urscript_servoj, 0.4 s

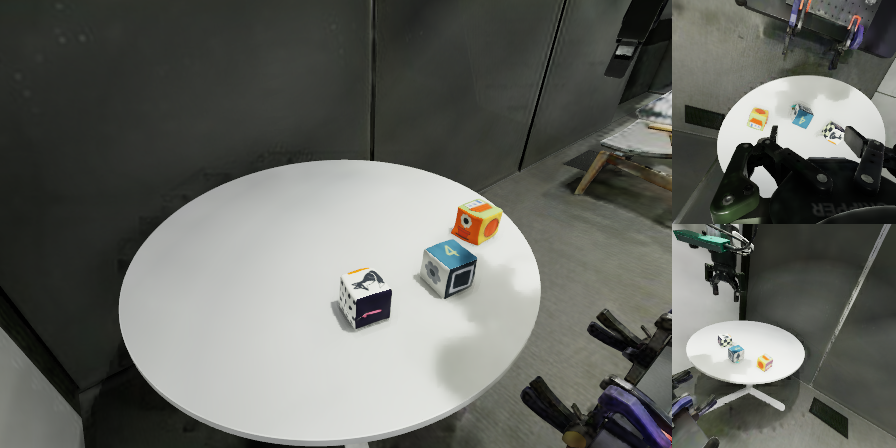R joints 0 -31 -10 -137 -1 111 -24, 401 -74 433, 7 5 -100, -28 96 3, 88. Camera 197 529 549, 69 -45 -56, -57 -82 -5
servoj([-0.0077, -0.5398, -0.1762, -2.3904, -0.0248, 1.9315, -0.4110])
rq_move(1)

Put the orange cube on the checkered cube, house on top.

servoj([-0.0127, -0.4369, -0.1880, -2.3965, -0.0220, 2.0318, -0.3980])
